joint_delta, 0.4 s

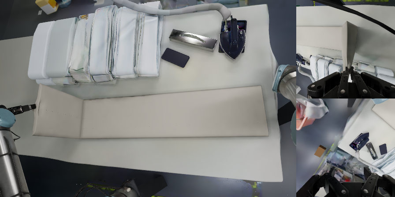R joints 46 -126 110 -95 -69 -42, 380 -573 436, 49 2 -87, -3 100 0, 87. L joints 97 -87 89 -105 -116 29, 559 605 373, 26 -41 -88, 46 85 -26, 10. Camera 0 5 1058, 38 13 -92, -45 -84 -31

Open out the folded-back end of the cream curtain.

L538545448538470536491
